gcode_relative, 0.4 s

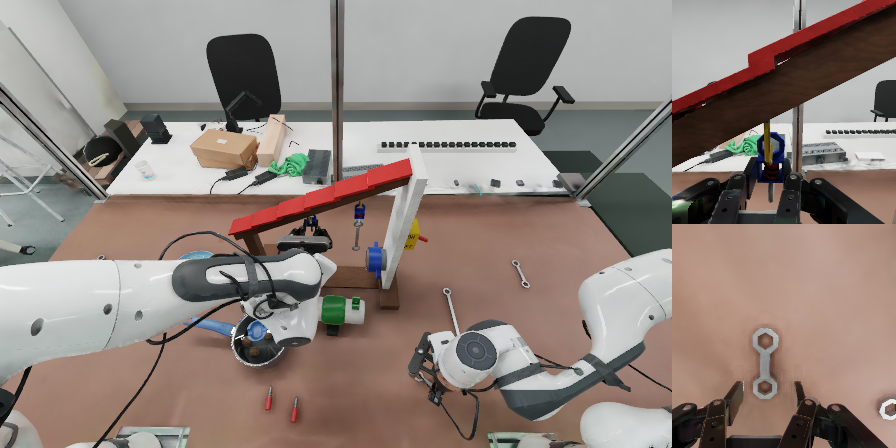R 186 -295 32, -3 -6 -100, 82 -57 1, 53. L 559 78 322, 99 -2 -14, -2 -100 0, 28. Camera 69 1 930, 63 0 -78, 0 -100 0

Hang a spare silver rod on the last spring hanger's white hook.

T1 G91 G1 X-0.8 Y-0.5 Z-8.4 A-0.1 B0.0 C-0.3 S52.9
T2 G91 G1 X-8.4 Y0.1 Z-0.5 A0.0 B0.0 C0.0 S0.0
